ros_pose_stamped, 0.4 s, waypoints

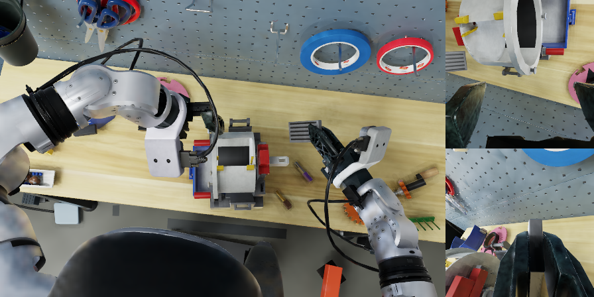R 316 -152 151, 77 59 -24, 35 -71 -61, 10. L 275 46 200, 8 -38 -92, -3 92 -38, 79. Camera 105 -19 811, 23 3 -97, 14 -99 0
right_pose: {position: {x: 0.3158, y: -0.1516, z: 0.1505}, orientation: {x: -0.789, y: 0.009, z: -0.484, w: 0.379}}
right_gripper: {position: 0.0099}
left_pose: {position: {x: 0.2749, y: 0.0459, z: 0.1996}, orientation: {x: -0.022, y: 0.980, z: -0.193, w: 0.035}}
left_gripper: {position: 0.0791}

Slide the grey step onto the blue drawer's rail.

right_pose: {position: {x: 0.2862, y: -0.1349, z: 0.2065}, orientation: {x: -0.710, y: -0.210, z: -0.470, w: 0.480}}
right_gripper: {position: 0.0000}
left_pose: {position: {x: 0.2958, y: -0.0515, z: 0.2359}, orientation: {x: -0.024, y: 0.934, z: -0.357, w: -0.003}}
left_gripper: {position: 0.0803}
